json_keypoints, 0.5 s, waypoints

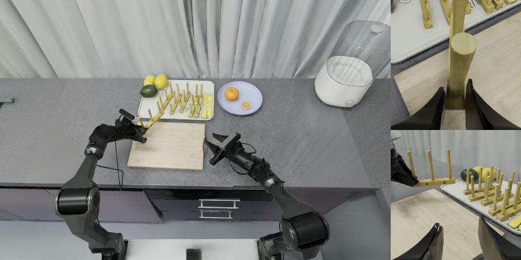R 346 -79 152, 67 72 -18, 73 -68 2, 34. L 433 208 98, 58 -42 -70, -60 -80 -3, 17. Camera -137 -38 942, 56 2 -83, 0 -100 -3
{"right": {"points": [265.1, -165.3, 174.0, 326.0, -60.8, 151.7, 365.4, -97.5, 152.6]}, "left": {"points": [363.1, 258.2, 182.2, 421.2, 193.4, 97.5, 443.9, 223.2, 98.5]}}

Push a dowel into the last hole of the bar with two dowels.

{"right": {"points": [265.1, -165.3, 174.0, 326.0, -60.8, 151.7, 365.5, -97.5, 152.6]}, "left": {"points": [428.4, 278.1, 189.4, 508.7, 241.8, 107.3, 516.2, 260.3, 108.9]}}
